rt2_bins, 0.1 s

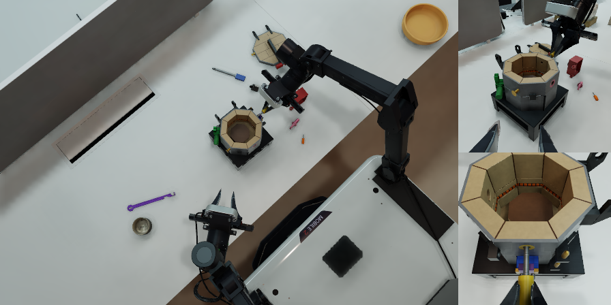R 409 -126 141, 4 75 -66, 100 -5 1, 11. L 291 154 223, 58 -79 -20, -81 -59 -2, 33. Camera 204 200 1200, 17 -13 -98, -69 -73 -2

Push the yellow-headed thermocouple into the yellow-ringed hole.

0 128 130 128 128 128 128 255 128 128 128 128 128 128 158
